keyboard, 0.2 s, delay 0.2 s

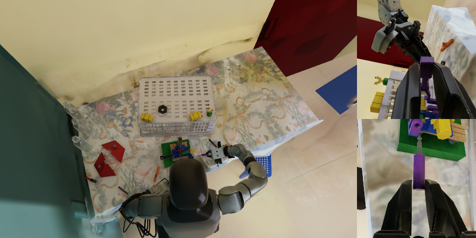R 164 1087 309, -74 67 6, -16 -26 95, 11. L 91 1057 204, 89 0 45, 10 97 -20, 13. Camera 1163, 0 90 43, 100 0 0

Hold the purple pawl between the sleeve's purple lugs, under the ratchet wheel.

R> x11 L> a3 f5 s1 j2 x13
